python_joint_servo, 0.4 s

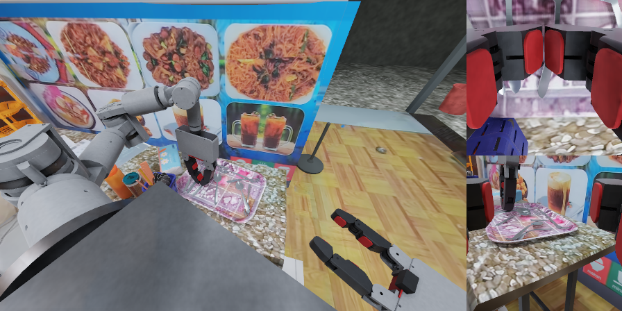R joints -20 39 -32 -87 38 -53 23, 450 -87 177, 27 96 1, 96 -27 1, 106. L joints 3 44 -14 -99 -94 105 -63, 433 442 30, -8 -1 -100, 10 -99 0, 7. Torso joints 495. Base. Head 35 43. Camera 123 32 665, 60 42 -68, 58 -82 0
right.servo_j([-0.344, 0.676, -0.550, -1.525, 0.668, -0.928, 0.409])
right.gripper.move(0.106)
left.servo_j([0.051, 0.774, -0.244, -1.729, -1.638, 1.826, -1.094])
left.gripper.move(0.007)
torso.move(0.495)
base.move(0.000, 0.000, 0.000)
head.move(0.610, 0.750)

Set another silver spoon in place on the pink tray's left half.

left.servo_j([0.046, 0.774, -0.245, -1.729, -1.639, 1.829, -1.094])
left.gripper.move(0.035)
